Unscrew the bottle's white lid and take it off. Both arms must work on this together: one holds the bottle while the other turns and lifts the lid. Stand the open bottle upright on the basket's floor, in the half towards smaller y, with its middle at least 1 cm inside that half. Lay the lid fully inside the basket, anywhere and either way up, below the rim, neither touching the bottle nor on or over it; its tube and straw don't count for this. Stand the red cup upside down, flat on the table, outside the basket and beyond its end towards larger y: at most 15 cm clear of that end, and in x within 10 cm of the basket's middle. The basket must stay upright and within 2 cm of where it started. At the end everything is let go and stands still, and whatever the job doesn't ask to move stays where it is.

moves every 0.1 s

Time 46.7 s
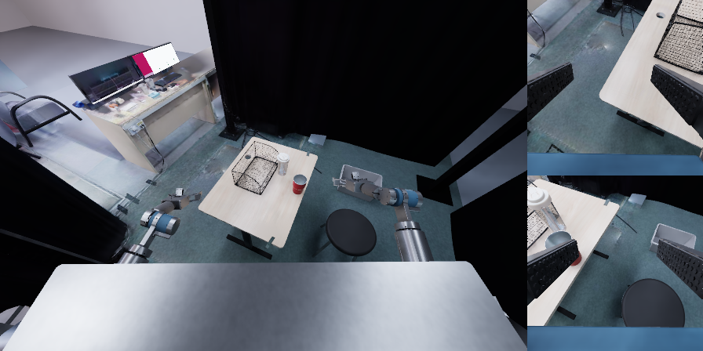C552 R602689395501568573600498500092e608638252 L405700380500568573600500500092e400640236 E500552

B505503505
L501497502 B509505506
R499501498 L501497502 B513507508
L500498501 B516508509
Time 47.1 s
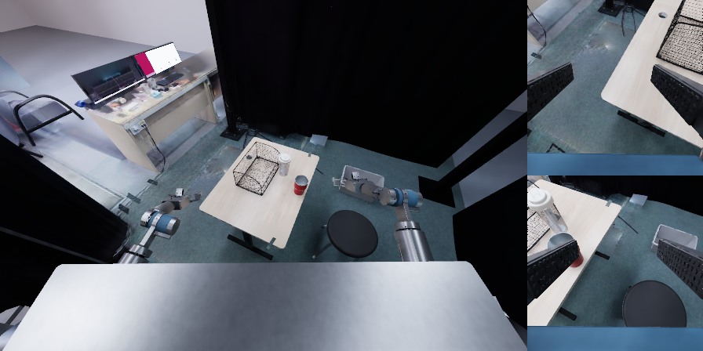C552 R602689396501568573600498501092e607638253 L404700380500569573600500500092e399640237 E500552

B517509509
B518509509
B518509509
B518510510
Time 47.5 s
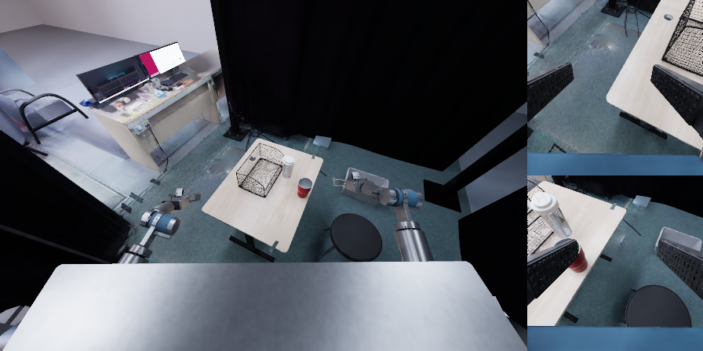C552 R602690395501568573600498500092e607639252 L404702381500569573600500500092e399641237 E500552

B518510510
B517510510
B517509510
B517509509
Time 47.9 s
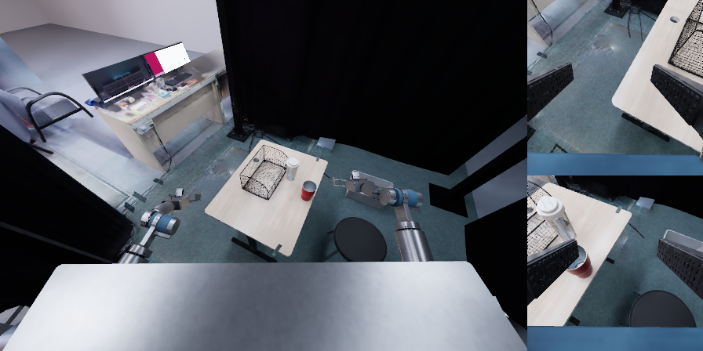C552 R596689394501568573600498500092e601638251 L398701380500569573600500500092e393641236 E500552

B517509509
B518509509
B518509509
B518509510
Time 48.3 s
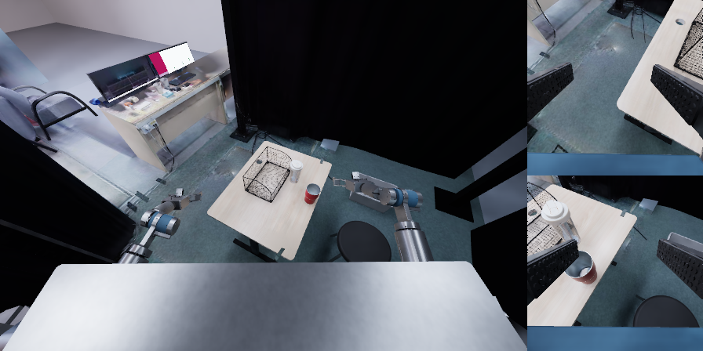C551 R602689397502568573600498500092e607638254 L405701384500569573600500499092e399641240 E500552

B517509510
B517510510
B517510510
B517510510
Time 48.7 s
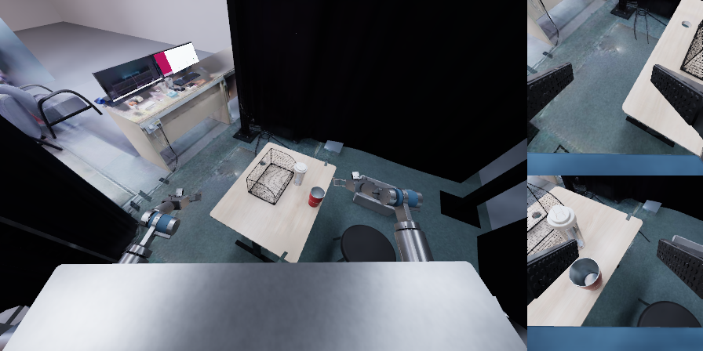C552 R601691395502568573600498500092e606640252 L403702381500569573600500499092e398642237 E500552

B518509510
B518509509
B518509509
B518509509
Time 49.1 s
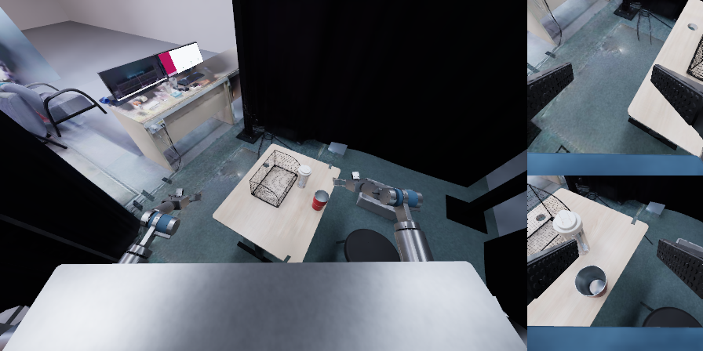C551 R600687398502568573600498499092e604636255 L402698385500569573600500499092e396638241 E500552

B517509510
B517509510
B517509510
B517509510
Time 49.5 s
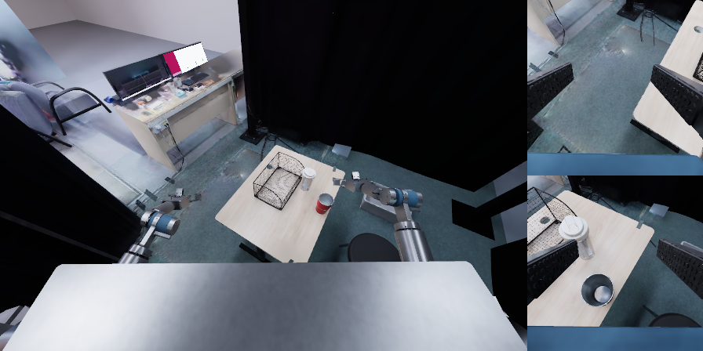C552 R602691394502568573600498500092e606639251 L404702380500569573600500499092e398642236 E500552

B518510509
B518510509
B513507507
B509505504
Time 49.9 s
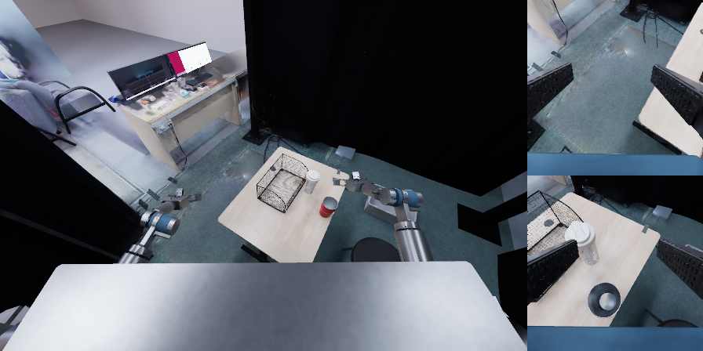C551 R602690395502568573600498499092e606639252 L404701382500569573600500499092e398641238 E500552

B504503503
hold
hold
hold
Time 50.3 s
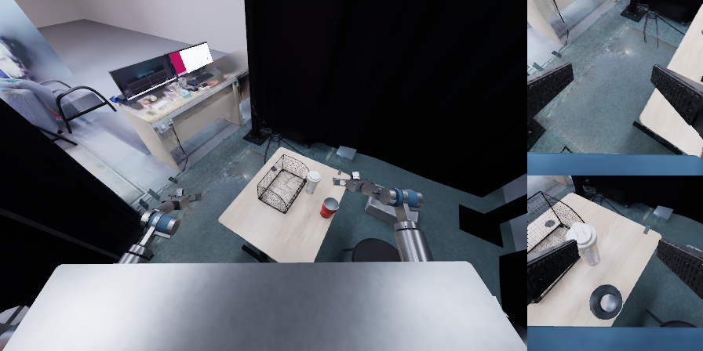C551 R601689395502568573600498500092e606638251 L403700381500569573600500500092e397640237 E500552

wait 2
R501502499e501500498
R503509495501501499500e502501491
R506518489503501498500e504502481
R507526482504501498500e507503472
R507531476505501498500e509502466
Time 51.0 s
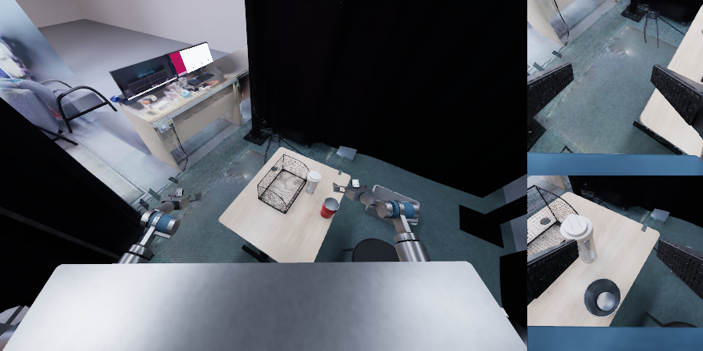C551 R603697390504564577600496498092e608638243 L403700381500569573600500500092e397640237 E500552

R505535468505500498500e510500461
R502535462506500499500e510498458
R498533456506499499500e511495456
R494530451505497500500e511492456
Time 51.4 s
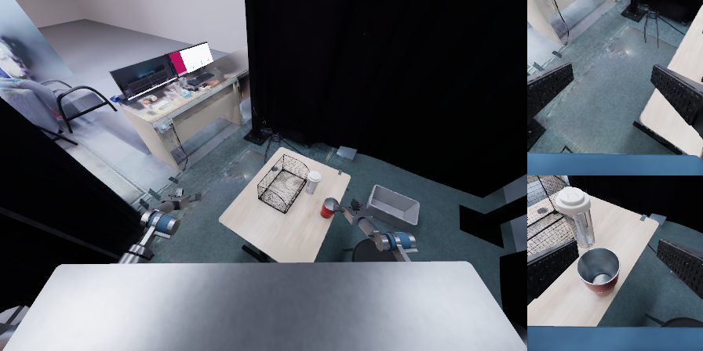C551 R603711373504557582600495499092e612637225 L403700381500569573600500500092e397640237 E500552

R491527448505496501500e511490457
R489524447505496502500e510488461
R487517451504495502500e509488466
R487512457503495502500e508489472
